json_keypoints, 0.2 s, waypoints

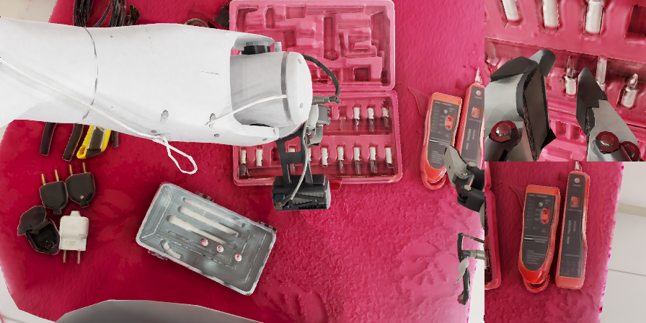R 450 -230 163, 80 15 -59, 18 -98 0, 121. L 451 4 35, 18 -22 -96, -29 92 -26, 12. Camera 197 8 956, 19 6 -98, 29 -96 0
{"right": {"points": [354.0, -247.8, 233.3, 437.0, -161.1, 163.0, 462.3, -299.4, 162.9]}, "left": {"points": [429.4, 29.9, 150.4, 446.0, 18.2, 31.1, 455.2, -10.9, 39.4]}}

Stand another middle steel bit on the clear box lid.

{"left": {"points": [428.7, 29.6, 144.2, 445.2, 17.7, 24.9, 454.2, -10.9, 33.1]}}
